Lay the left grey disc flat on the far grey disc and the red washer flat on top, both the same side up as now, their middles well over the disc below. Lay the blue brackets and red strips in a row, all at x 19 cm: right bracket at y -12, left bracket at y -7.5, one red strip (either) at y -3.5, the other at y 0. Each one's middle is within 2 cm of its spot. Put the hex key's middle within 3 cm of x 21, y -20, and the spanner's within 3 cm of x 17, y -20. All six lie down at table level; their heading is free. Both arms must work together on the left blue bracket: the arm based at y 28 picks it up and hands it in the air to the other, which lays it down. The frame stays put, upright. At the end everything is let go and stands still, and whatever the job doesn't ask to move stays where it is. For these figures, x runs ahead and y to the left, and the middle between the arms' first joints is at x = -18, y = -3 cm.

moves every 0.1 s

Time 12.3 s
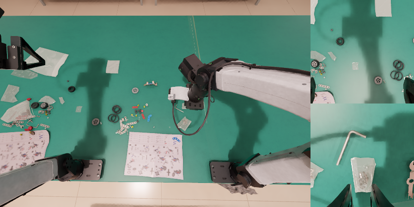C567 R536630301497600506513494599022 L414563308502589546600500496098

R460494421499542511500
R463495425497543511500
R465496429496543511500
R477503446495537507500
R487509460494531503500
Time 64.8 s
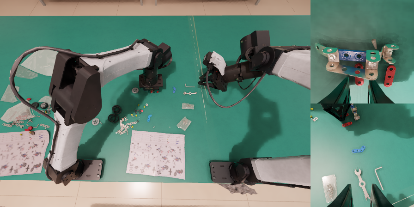C567 R547609322434572524536502593022 L495637325499600498600501504023

L507467495507502494500
L506467479507504494500
L505471465507505494500
L503480446505507495500
L501487437503507496500
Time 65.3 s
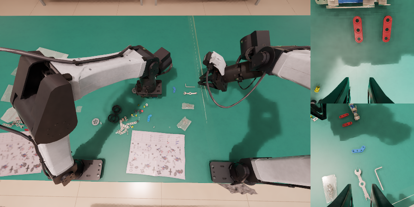C567 R547609322434572524536502593022 L494631312504600503600497496023

L499489436502506496500
L500489440503505495500
L500495455502503497500
L499501468500501499500
L499506484499499501500
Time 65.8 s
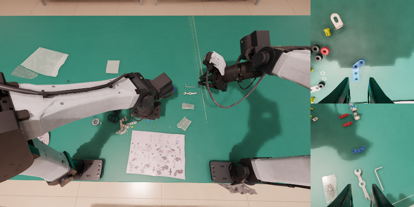C567 R547609322434572524536502593022 L493632291504600503599496488023

L499507492499498502500
L502503498
L502502499
L501502499
L502502499
L502502499
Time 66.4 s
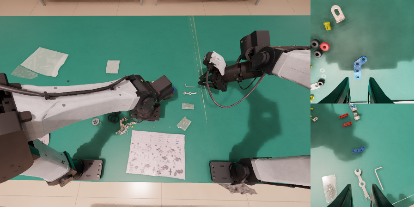C567 R547609322434572524536502593022 L492633290504600503599497489023

L501502499
L501502499
hold
hold
hold
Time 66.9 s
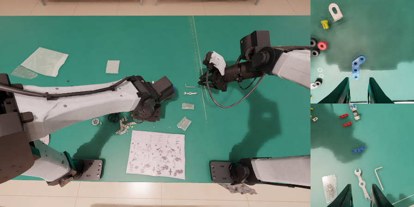C567 R547609322434572524536502593022 L493633290504600503599497489023

hold
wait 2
L499505498499500501500
L499509496498501502500
L498512495497501503500
L497512495497500503500
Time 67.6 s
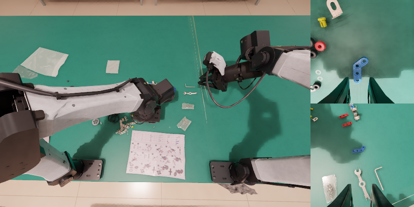C567 R547609322434572524536502593022 L492636289501600501599499489023

L498509496497500502500
L499507497498500502500
L500504498
L500503498
L500503498
L500503498
L500503498
L500503498
L500502498
L500503498
L500503498
L500503498
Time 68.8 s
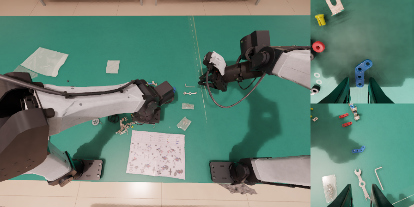C567 R547609322434572524536502593022 L491638288499600500599501489023

L500502498499500500485
L500502498499500500485
L499502498499500501494
L498502499
L498502499
L499502499
L499502499
L499502499
L499502499
L499502499
R495495499502500501500 L501494501500500498500
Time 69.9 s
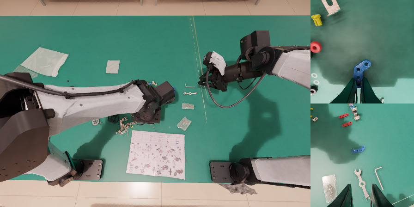C567 R547609323434572524536501593022 L492638288499600500599501489008

R491489499503499503500 L503487502502500496500
R482488498508499507500 L505471506503499491500
R473490497511498510500 L506456510504499486500
R465495491510496515500 L509443517505499473495
R461499489509495517500 L508438523504500463495
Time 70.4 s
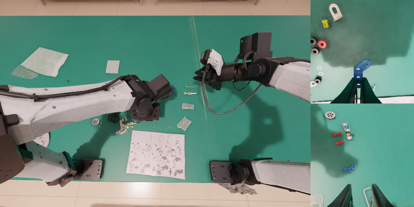C567 R540605326428559538534483592022 L493629291514599504599486492008

R461502487507493519495 L506441527506504454495
R460503485505491519495 L507445525507510448508
R461503485504489519507 L507456521512517448500
R461507486503488518510 L508464517516521449500
R462515486500486517506 L507473512522526453500
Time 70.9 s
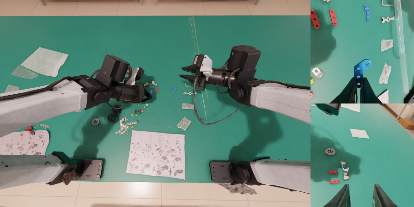C567 R525599326413528540529464589027 L495616309573566520569431476008

R463521485498485515500 L506478509527528456500
R463520486498483514500 L505484509532530462500
R463519486498482513500 L502493506533530468500
R465519487497482511500 L500495505535529475500
R467517490497482509500 L498495505536527480500
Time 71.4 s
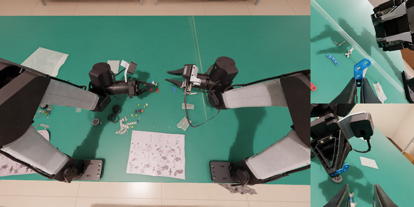C567 R511602323403506523518456588027 L497613319598513514519435427008

R475511495497486507500 L499492504529522487500
R481508497497489505500 L500487506524517491500
R488508497495493502500 L500485503517512495500
R492509499495495501500 L499486502512507497500
R494508499495497500500 L498488502509504498500
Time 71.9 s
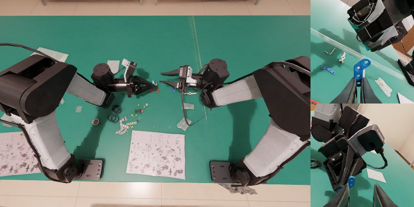C567 R506602322401499513512455588027 L497613320600502500501449414008

R495509500496498500500 L498488504508503498500
R495509501496499500500 L498488505508502498500
R495509501496499499500 L498488506507502498500
R496507501497499499500 L498490505506501498500
R498503501 L499493503504501499500
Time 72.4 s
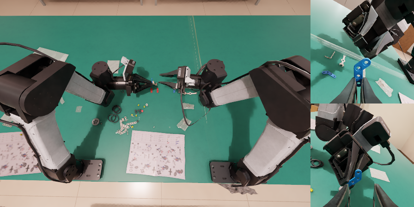C567 R505604322401500512511457590027 L497611321600501499499454411008

R499502501 L500496501
R500502500 L500497501
L500497501
L500497501
L500498501
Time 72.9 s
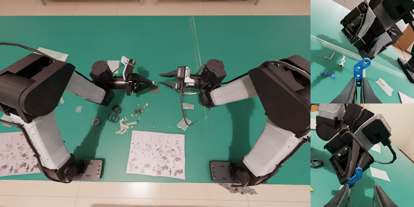C567 R505604322401501512510458590027 L497611321600501498498454411008

L500497501
L500497501
L500497500
L500497500
L500497500
L500497500
L500498500
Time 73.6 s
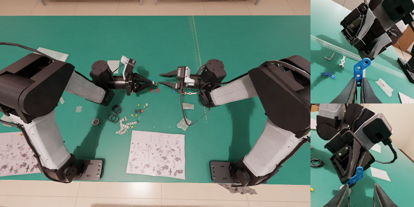C567 R505604322401501512510458590027 L497611321600501498498455411008

hold
hold
hold
R493498500499496501500
R486496499498493501500
R482498499497492500500
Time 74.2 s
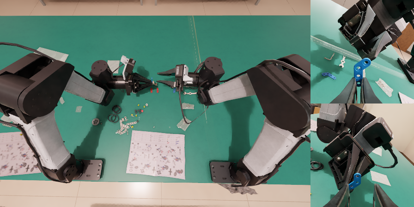C567 R502603322400500507507457590027 L497611321600501498498455411008

R483501497496493500500
R487502498497496500500
R490504499497498500500
R493504500497500500500
R496504501497500500500
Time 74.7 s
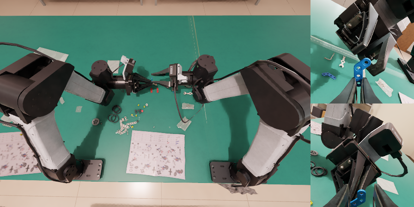C567 R497602321400500502502458591027 L497611321600501498498455411008

R498504502497501500500
R499503502497501500500
R500503502497501500500
R500503502
R500503502
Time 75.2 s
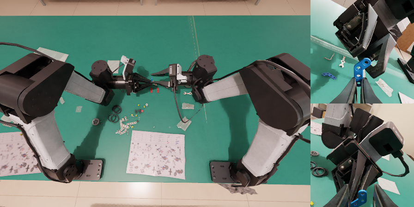C567 R497603321400500501501459591027 L497611321600501498498455411008

R500502502
hold
hold
hold
R499500501501501500480
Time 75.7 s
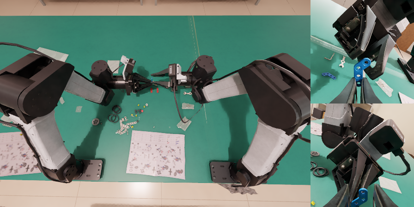C567 R497603321400500501501461592022 L497611321600501498498455411009

R498500501501501500480
R498500502501501500491
hold
hold
hold
L501500500500500500514
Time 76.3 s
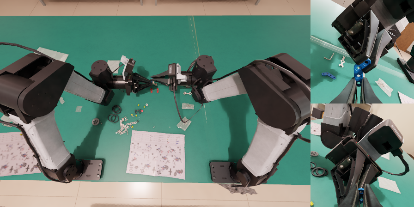C567 R497603322400500502502460592008 L497611321600500497498455411011

L500500500500500500512
L500500500500500500506
hold
hold
hold
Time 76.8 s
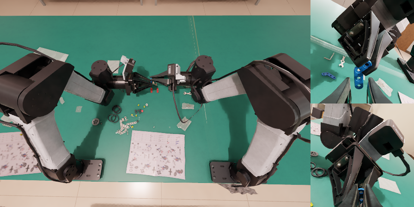C567 R496603322400500502502460592008 L497611321600500497498455411021

R506500501 L497500500
R510500502 L493500500
R512500502496502498500 L486500500501499500500
R515500502492504497500 L480501499501498500500
R514497503482510494495 L474502493504492503500
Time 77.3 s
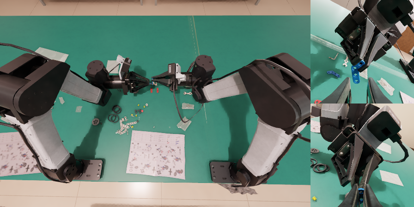C567 R498607323400505504503469595008 L492610322600501502502455411021

R512491502475515491495 L471502488507487506500
R513484506470522487495 L464501484516480513500
R513482510467526483508 L457500486523474519500
R513489513468528479500 L452502487529474528529
R510490519471529476500 L450504490531477535529
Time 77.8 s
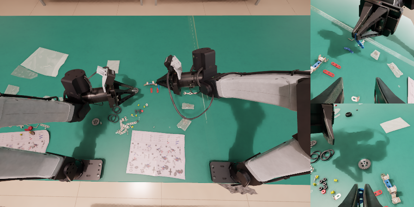C567 R503611323412543518529520594008 L476611311593523529535465413043

R510497522475529472500 L448510491532483543513
R512505524478528469500 L447515492530488549500
R513517524481526466500 L447524491526496554500
R514533525480525462500 L445531491522501558500
R516547521480523458500 L443533491513510561500
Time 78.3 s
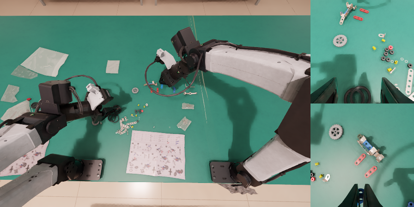C567 R507620327452587512567527570008 L456619300561566544550511414049

R516547520483521457500 L441530491505517563500
R515538518489516462500 L443526490496525560500
R513530516493512468500 L444525489489530557500
R510520513497508479500 L457522490486529545500
R507513510500506488500 L467518493487525533500
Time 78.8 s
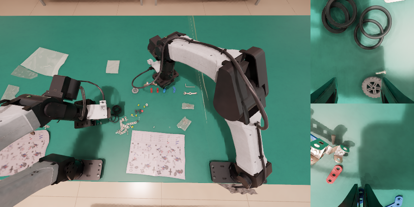C567 R511635331498600497582504557008 L435631292513597518511517402049

R504506506501504495500 L481512498491517520500
R502503503501503498500 L490508500494511511500
R501502501 L497503502496506505500
R500502500 L500501502497504502500
R500503499 L502500502498503501500
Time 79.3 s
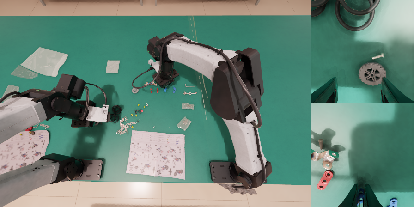C567 R512636332501600498583500556008 L431633291502599512499512401049

R500502499 L503500502498503500500
R500502499 L503500502
R500502499 L503500502
R500502499 L503500501
R500502499 L503500500
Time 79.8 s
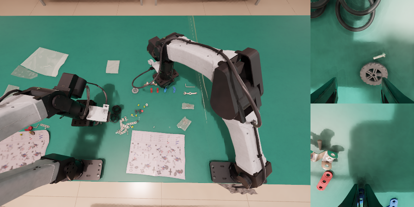C567 R512636332501600498584500555008 L431633291501599511497511401049

R500502499 L502500500
hold
hold
hold
hold
R500500499499500500515
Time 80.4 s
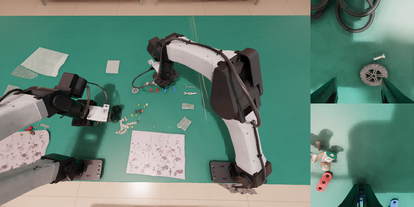C567 R512637332501600498584500555011 L432633291502599510496511401049

R500501499499500500515
R499500500500500500508
hold
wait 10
R499492502501500501500 L497505497497499501500
R498485503503500502500 L494510494494498502500
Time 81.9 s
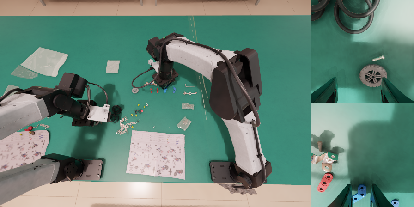C567 R512637332501600498584500555022 L432634291502600509496509400049

R502470503506500504500 L494512492493499502500
R507456503508501506500 L494511492493499502500
R522442495511501510500 L495509493495499501500
R533434489515500513500 L496508494495499501500
R552434481519500515500 L497506495497499501500
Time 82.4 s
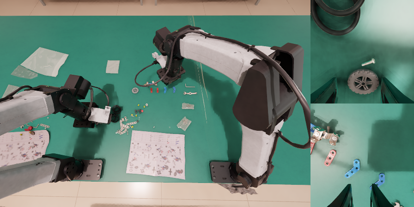C567 R517623331492599511585501553022 L431637289500600500497500400049

R561439476521499515500 L497505496
R561448471520497513500 L497503497
R556454471519495511500 L497502497
R541468476515495507500 L497502497
R528479480510495505500 L497502497
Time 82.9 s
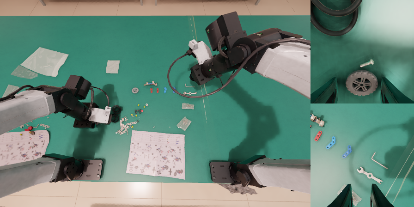C567 R539602323477590538585500552022 L431638288500600500497500400049

R514492487505495503500 L497502497
R508500490502496501500 L497502497
R504501493501497501500 L498502497
R504500494 L498502497
R504499494 L499502497
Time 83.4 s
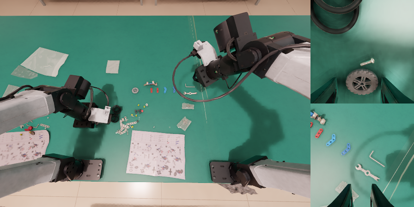C567 R540601322475589539584500555022 L430638288500600500498500400049

R504499494 L499502497
R503499495 L499502497
R502498498 L499501498
L499501498
L499501498
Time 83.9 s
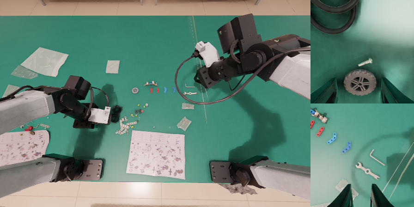C567 R541601321473588539583500556022 L430638288500600499498499400049

L499501498
L499501498
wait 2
L499501499499500500495
L500500500499500500495
L500500500500501500495
L500500500500501500495
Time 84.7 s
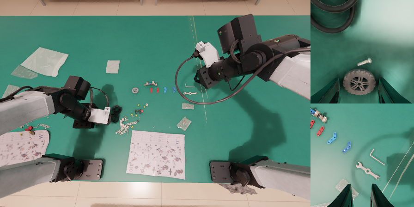C567 R541601321473588539583500556022 L430638288500600499498499400043

L500500500500501500495
L500500501500500500495
L500500501500500500495
L500500501500500500495
L500500501500500500495
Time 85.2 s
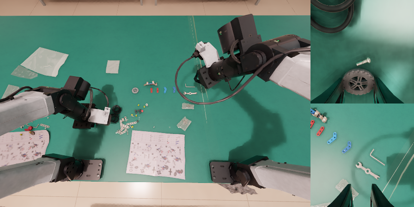C567 R541601321473588539583500556022 L430638287500600499497499400034

L500500501500500500495
hold
hold
L501494505503500500507
L502488508507500499500
L507476518514498497500
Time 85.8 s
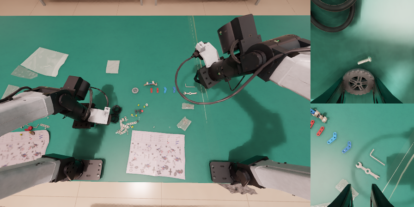C567 R541601321473588539583500556022 L430637288500600502497502400033

L512464526520496496500
L526468534516486494500
L538475540509476493500
L550482549503464491500
L557487553499456490500
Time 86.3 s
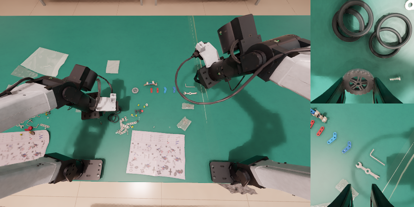C567 R541601321473588539583500556022 L441630300503599512517511402033

L561489555498450491500
L562489554497448491500
L562490552496447492500
L561490551497447493500
L553494543497455495500
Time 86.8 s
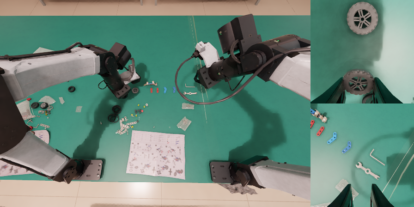C567 R541601321473588539583500556022 L463630320501600506569503428033

L544498533498462496500
L529501520498474497500
L519503511499484498500
L513499506500491498500
L513496505501496498500
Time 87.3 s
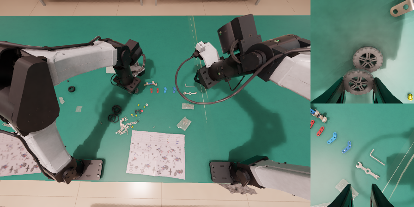C567 R541601321473588539583500556022 L469634325499600501586501448033

L513493505502498497500
L513492506502499497500
L513493505502499497500
L513493506502499497500
L510495504
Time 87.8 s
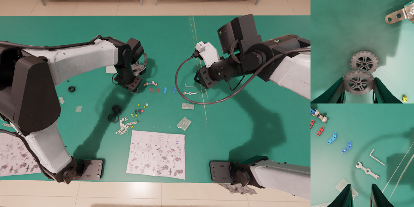C567 R541601321473588539583500556022 L471633326501600503586501450033

L506497502
L502499500
hold
hold
hold
L502501502
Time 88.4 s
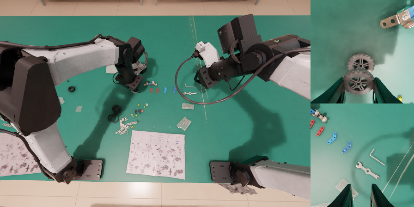C567 R541601321473588539583500556022 L472632326502600503587500450033

L503501503
L504504504499501501500
L503507503
L502509502498500502500
L500510500
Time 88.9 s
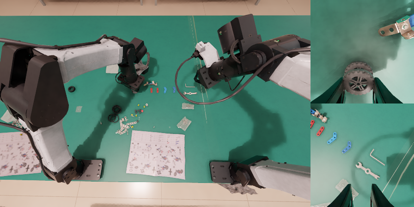C567 R541601321473588539583500556022 L474635327501600501586500450033

L500508500498500501500
L499506500
L499504501
L499502501
hold
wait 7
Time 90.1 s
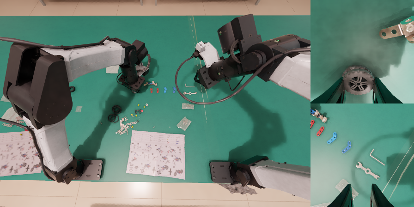C567 R541601321473588539583500556022 L474636327500600499586500450033

L499501499500500501514
L499501499500500501512
L499500499500500501505
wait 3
L500494502501500500500
L501488503503500498500
L503479505505500497500
L504470507507500496500
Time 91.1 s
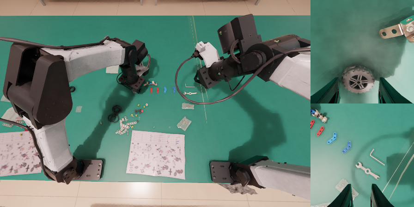C567 R541601321473588539583500556022 L474636327500600499586500450045

L506470502508506496500
L509471496508512496500
L513477480507528497500
L516485466506540499500
L518489456505551500500
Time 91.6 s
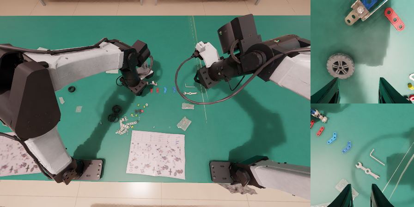C567 R541601321473588539583500556022 L478632321503600504570500429045

L520489453506557500500
L519488455506558500476
L518488458507557500476
L511496468504545501489
L506503475502535502500
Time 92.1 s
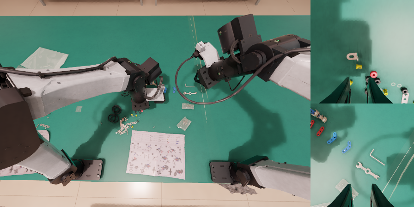C567 R541601321473588539583500556022 L485632304504600504512503401021

L500507486500521503500
L498508491499512503500
L497505495499506502500
L497505496499504502500
L497504496
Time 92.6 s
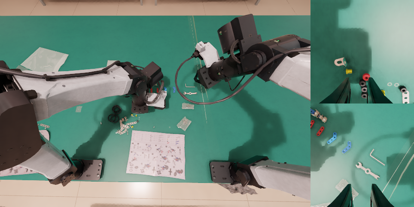C567 R541601321473588539583500556022 L486633302503600503499503400021

L497503496
L497502497
L497502497
L498502497
L498502497
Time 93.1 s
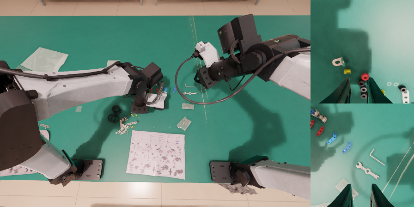C567 R541601321473588539583500556022 L485634302503600502498502400021

L499501498
hold
hold
hold
L500504499
L499508498498500501500
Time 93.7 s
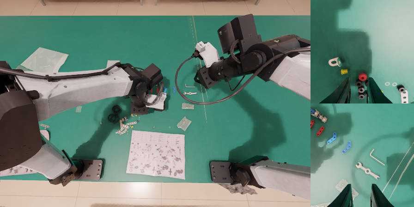C567 R541601321473588539583500556022 L485634301502600501497502400021

L499510498498500502500
L499511499498500503500
L499509500
L499507500499500501500
L500504501
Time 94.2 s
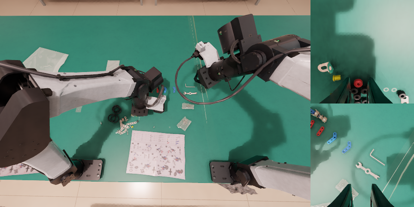C567 R541601321473588539583500556022 L484638300499600499497499400021

L500504501499499501500
L500503501
L501502502
L501502502
L502502502
L501502502
L501502502
